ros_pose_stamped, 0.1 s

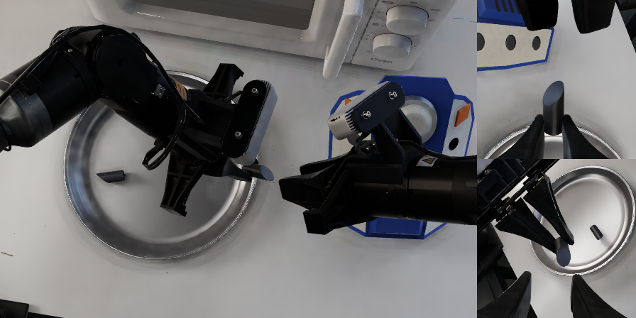R 223 -72 217, 3 76 -65, 62 -53 -58, 29. L 238 -7 166, -15 -59 -79, -98 19 4, 12. Camera 83 -32 893, 22 4 -98, 18 -98 0
right_pose: {position: {x: 0.2229, y: -0.0720, z: 0.2172}, orientation: {x: -0.861, y: -0.293, z: -0.148, w: 0.388}}
right_gripper: {position: 0.0291}
left_pose: {position: {x: 0.2376, y: -0.0071, z: 0.1660}, orientation: {x: 0.609, y: -0.724, z: 0.190, w: 0.261}}
left_gripper: {position: 0.0124}

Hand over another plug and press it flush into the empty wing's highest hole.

right_pose: {position: {x: 0.2292, y: -0.0638, z: 0.2132}, orientation: {x: -0.860, y: -0.293, z: -0.157, w: 0.388}}
right_gripper: {position: 0.0300}
left_pose: {position: {x: 0.2358, y: -0.0088, z: 0.1767}, orientation: {x: 0.600, y: -0.727, z: 0.199, w: 0.267}}
left_gripper: {position: 0.0079}
